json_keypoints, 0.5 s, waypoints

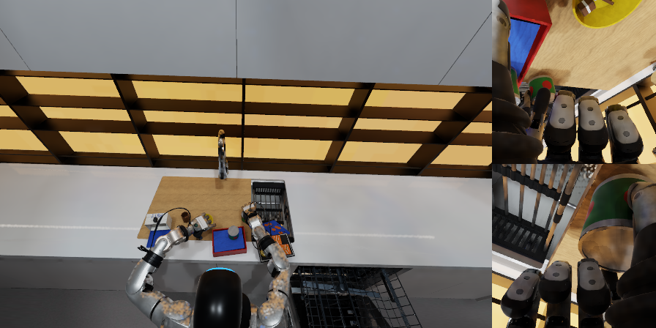R 466 -70 46, 14 3 -99, -96 -25 -15, 53, tips -10 -63 143, -10 -130 145, 3 -82 91, 19 -84 92, 32 -91 84. L 343 118 117, 12 -13 -99, 69 -70 17, 65, tips -10 63 141, -9 144 141, 6 89 85, 19 95 85, 32 100 78. Camera -66 -42 963, 71 -1 -71, 1 -100 3
{"right": {"points": [448.6, -74.0, 164.6, 500.3, -60.8, 51.1, 430.8, -78.8, 40.6], "thumb": [-9.8, -62.9, 143.3], "index": [-9.5, -130.3, 145.1], "middle": [3.4, -82.5, 91.3], "ring": [18.7, -84.1, 91.8], "little": [31.9, -91.1, 84.5]}, "left": {"points": [329.4, 133.0, 234.9, 372.7, 88.2, 123.9, 314.0, 147.6, 109.4], "thumb": [-9.7, 62.6, 140.7], "index": [-9.2, 143.8, 141.3], "middle": [5.9, 88.8, 85.3], "ring": [18.9, 95.1, 84.5], "little": [32.4, 100.1, 78.4]}}

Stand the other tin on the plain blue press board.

{"right": {"points": [376.1, -69.0, 280.5, 422.1, -54.0, 167.0, 369.0, -72.8, 157.4], "index": [-9.8, -130.9, 145.1], "little": [31.9, -91.1, 84.6]}, "left": {"points": [329.3, 133.1, 234.9, 373.9, 86.9, 124.3, 312.8, 148.9, 109.1], "thumb": [-9.5, 63.3, 140.7], "index": [-8.9, 143.1, 141.4], "ring": [18.9, 95.1, 84.4]}}
